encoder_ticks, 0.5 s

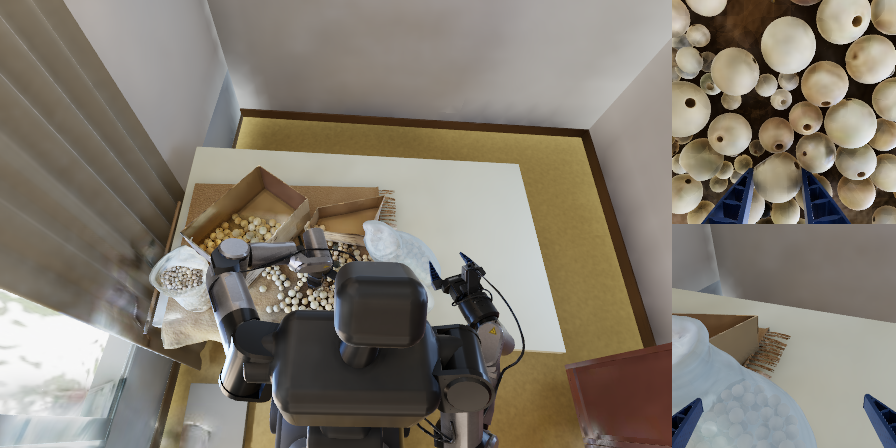R joints 30 -13 -29 -132 96 -46 32, 334 -305 236, 92 29 -28, 31 -95 2, 101. L joints -68 40 -83 -94 -113 -68 -51, 330 105 27, 0 -1 -100, -92 38 -1, 28. Camera -102 42 1315, 46 0 -89, 2 -100 1
2394,1902,1722,542,3138,1525,2417,101,1277,2506,1102,980,763,1274,1470,28

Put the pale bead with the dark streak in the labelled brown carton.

2394,1902,1722,542,3138,1525,2417,101,1255,2532,1118,936,784,1247,1458,22
